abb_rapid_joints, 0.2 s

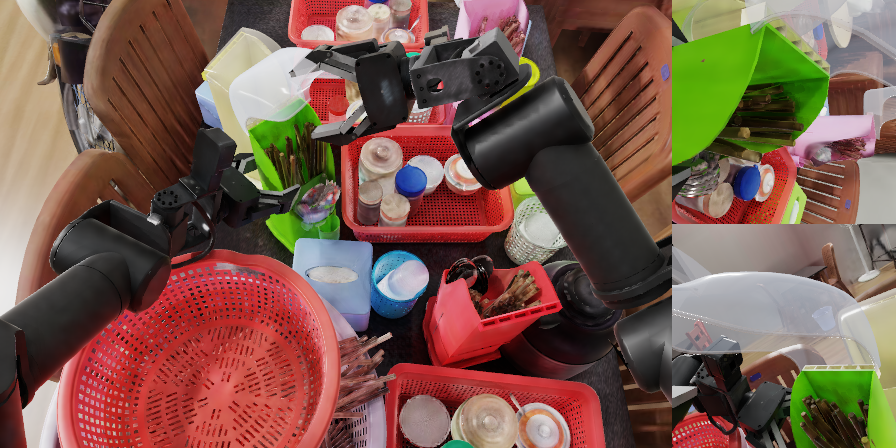R joints -38 -25 19 -94 -165 12 -67, 556 -60 409, 36 85 -40, -59 -12 -80, 70. L joints -73 21 -112 -53 80 -13 -22, 615 -16 189, 43 -81 -41, -88 -47 0, 79. Camera 142 35 880, 46 -14 -88, -30 -95 0
T_ROB_R: MoveAbsJ [-37.5,-24.9,18.6,-94.5,-165.4,12.3,-66.8], vmax, fine, tool0;
T_ROB_R: g_MoveTo 70.0;
T_ROB_L: MoveAbsJ [-73.3,21.4,-111.8,-53.3,79.8,-12.6,-21.8], vmax, fine, tool0;
T_ROB_L: g_MoveTo 79.4;

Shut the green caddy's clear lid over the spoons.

T_ROB_R: MoveAbsJ [-31.7,-26.0,15.3,-91.7,-164.4,28.1,-67.1], vmax, fine, tool0;
T_ROB_R: g_MoveTo 74.9;
T_ROB_L: g_MoveTo 70.4;
